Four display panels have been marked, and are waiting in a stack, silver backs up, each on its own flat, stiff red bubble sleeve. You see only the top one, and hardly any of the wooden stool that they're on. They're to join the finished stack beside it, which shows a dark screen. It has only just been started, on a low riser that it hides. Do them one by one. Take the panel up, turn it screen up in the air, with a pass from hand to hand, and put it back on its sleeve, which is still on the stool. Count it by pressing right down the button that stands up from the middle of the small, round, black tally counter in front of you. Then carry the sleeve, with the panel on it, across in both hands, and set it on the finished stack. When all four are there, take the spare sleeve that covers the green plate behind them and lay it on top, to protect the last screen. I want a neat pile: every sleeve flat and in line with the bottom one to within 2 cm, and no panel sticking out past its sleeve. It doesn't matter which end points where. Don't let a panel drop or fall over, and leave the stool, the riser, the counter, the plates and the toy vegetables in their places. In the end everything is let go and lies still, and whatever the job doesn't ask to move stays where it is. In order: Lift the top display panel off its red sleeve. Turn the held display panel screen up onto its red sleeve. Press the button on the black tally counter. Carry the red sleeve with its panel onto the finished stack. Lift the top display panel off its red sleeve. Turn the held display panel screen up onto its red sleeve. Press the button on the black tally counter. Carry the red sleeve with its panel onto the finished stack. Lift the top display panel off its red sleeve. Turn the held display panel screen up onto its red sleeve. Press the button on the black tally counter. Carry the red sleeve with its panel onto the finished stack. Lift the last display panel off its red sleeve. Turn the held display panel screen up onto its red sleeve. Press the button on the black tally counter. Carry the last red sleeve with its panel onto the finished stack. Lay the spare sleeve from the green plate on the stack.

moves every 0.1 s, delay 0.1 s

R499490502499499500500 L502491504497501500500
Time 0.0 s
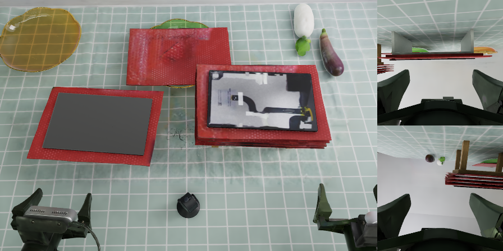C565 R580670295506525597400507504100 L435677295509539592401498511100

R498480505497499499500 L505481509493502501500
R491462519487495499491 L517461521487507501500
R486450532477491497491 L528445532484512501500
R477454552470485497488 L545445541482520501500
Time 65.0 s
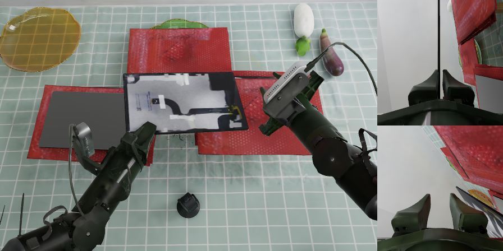C565 R541646341473534590442569457032 L481646322540517590482598490005

R494488472533508468500 L523470540504491509495
R490495478525507472500 L541483531502494506495
R492500488514505482500 L555494520500497503495
R497503494507504490500 L565499512
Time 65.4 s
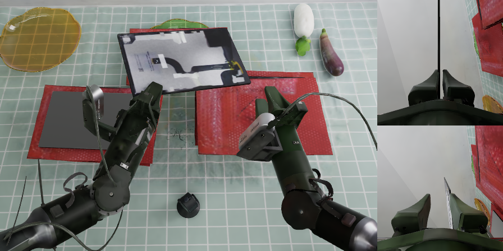C565 R536642332483506598469594488032 L488635335528513595475597494005

R502503498503503496500 L564502504
R505503500501502498500 L559503500
R506504500 L541504498
R505504500 L526503498
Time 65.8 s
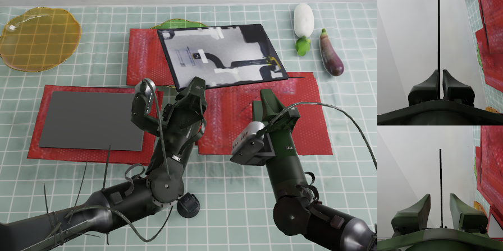C565 R535642331484503599473596493032 L507636337528514595474596493005

R504504500 L514502498
R504502500 L509501499
R503501500 L507501499
L508502499
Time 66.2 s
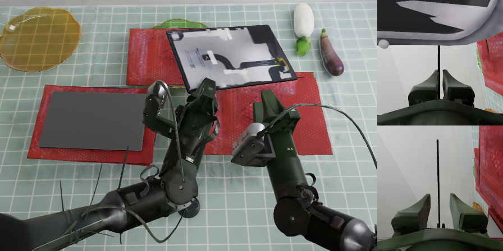C565 R535643331485504599474596493032 L510636336527514595474596493005

L508502499
L508502499
L506501499
L504501499
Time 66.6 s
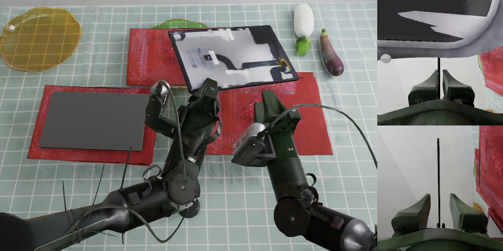C565 R536643331485503599474596493032 L511636336527514595474596493005

L503501499
L502501500
hold
hold
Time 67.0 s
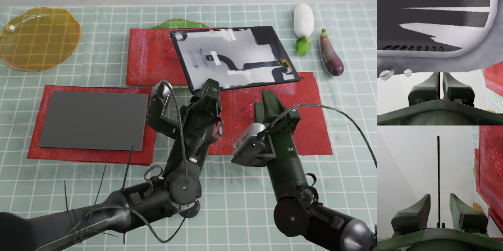C565 R536643331485503599474596493032 L512636336527514595474596493005

hold
R500500503
R499500506
R499500514
R497498519
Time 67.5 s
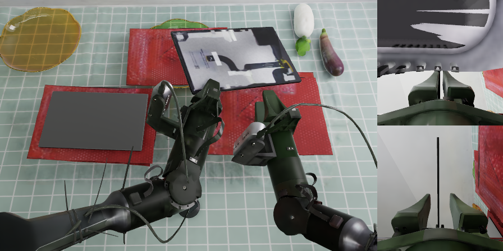C565 R536644332487504599475597493032 L512636336528514595474596493005

R494496523
R492497524501498501500
R492497521
R493497517
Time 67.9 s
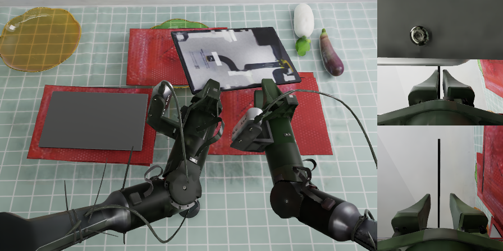C565 R536644339487503599476597494032 L512636336528515595474596493005

R494497510
R495497506
R496498503500499501469
R496497502500499501469
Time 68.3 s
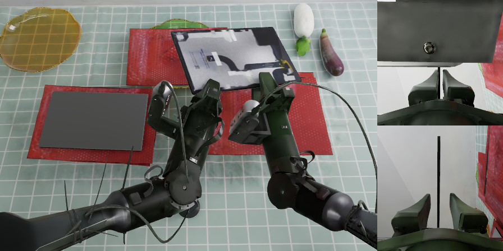C565 R536644342487503599476597494025 L512636336528515595474596493005

R496497501500499501483
R496497501
R496497501
R497498501
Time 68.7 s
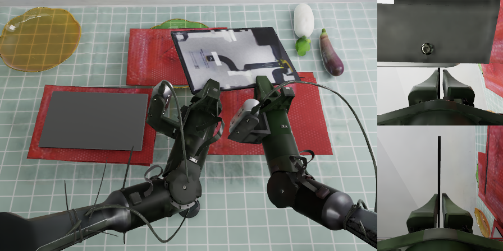C565 R535644343487503599475597494006 L512637336528515595473596493005

R498498500
R499498500
R499497500 L500501499500500500526
R499497500 L501501499500500500526
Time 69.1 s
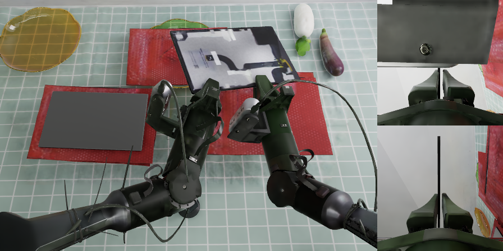C565 R535644343487503599475597493006 L512636336528514595474596493009

R500496500 L500502495500501501518
R502491500503501502496 L498504491
R503490500503501502496 L494504481
R503491500503501502496 L489503472
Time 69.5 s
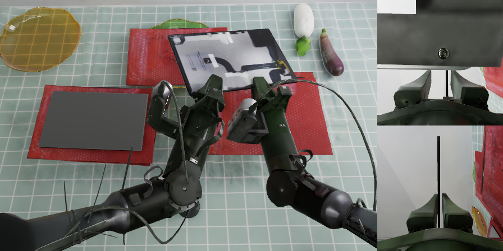C565 R534645343486506599476597491006 L512635335529513595475597494030

R503490499502501510496 L480506461500505500500
R502489497501501519496 L472509455501510499500
R503487495499502535496 L464519450502518496500
R504486494497503548496 L461525446503525494500
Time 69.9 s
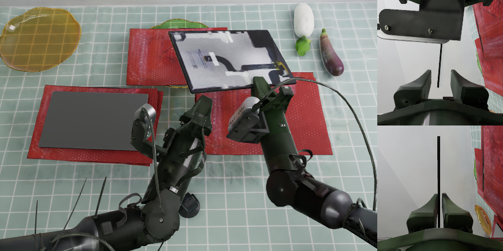C565 R534645343485506599467594489006 L506635322536511593476597498030

R505486492496503558496 L465537443499529493500
R507485491495504562496 L470546443496530495500
R509486490495505564496 L478557449490527499500
R509489490494505563496 L483565453486525503500
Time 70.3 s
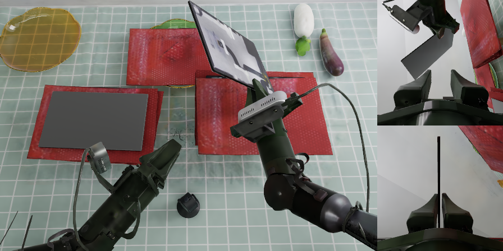C565 R532644341484506599421559483006 L494643304563505577486599504030

R510493489493505563496 L492573461480520509500
R509496489493505562496 L497579467477517514500
R509499488492505562496 L500568478479512516500
R509501488492506561496 L501557485482508515500
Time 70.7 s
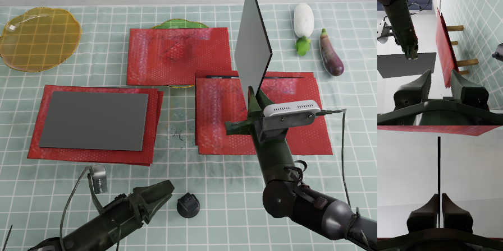C565 R532645338484508598401494485006 L492662292579522558480597490030

R509505488491507561496 L499540492488503511500
R508507488491507560496 L497526496493500507500
R508511487490508560496 L495516500496499504500
R508515487489509559496 L494514500496498504500
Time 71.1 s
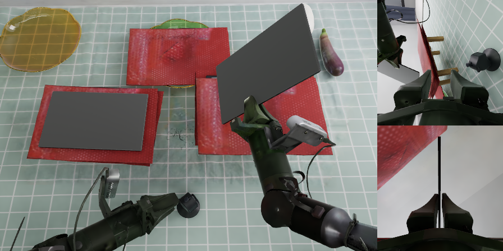C565 R531650334484512598427432497006 L493671289579534550471594483030

R508518487489510556496 L494513500496498503500
R507521487489510553496 L494513500497499504500
R507517490492509540496 L495511500498499503500
R508512493495507528496 L496508500498499502500
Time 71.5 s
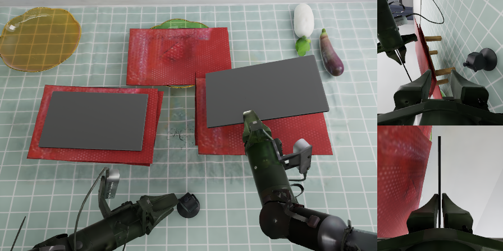C565 R531657329484519597481403516006 L492673289579536550469593480030

R508503497499505514496 L498505500
R508498499502504506496
R508495500503503501496
R508495500503503499496
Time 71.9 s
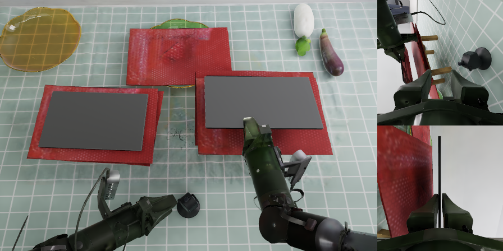C565 R531660328484521596501402521006 L492675289578538550468592479030

R508495500503503499496
R508495500503503499496
R507495501503502498496
R505496500502501499496
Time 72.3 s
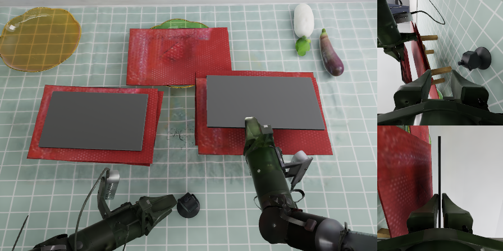C565 R533660328486520597501402520006 L491675289578538550468592479030

R502498500
R501498500
R500498500
hold
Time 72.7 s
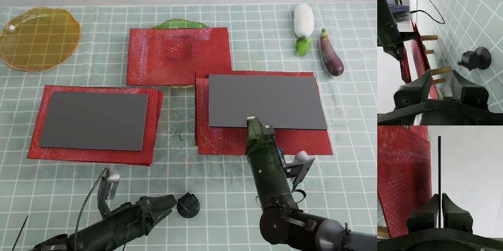C565 R533659328487519597501402519006 L491675289578538550468592479030

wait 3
R500503500
R499507500
R498515500
R497522501500498499496
R498522501
R497518500
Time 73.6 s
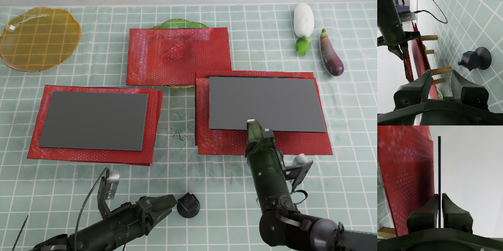C565 R533663328486519597500402519006 L491675289578538550468592479030

R499511501497499500523
R500507502495500501523
R501508502486500501516
R500510502477499501500
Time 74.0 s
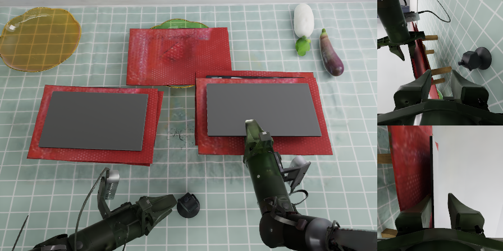C565 R533665328484520597500402520026 L492675289578538550468592479030

R499512502473498501500
R498514500473498501500
R498513495481498502500
R498511491487499502500
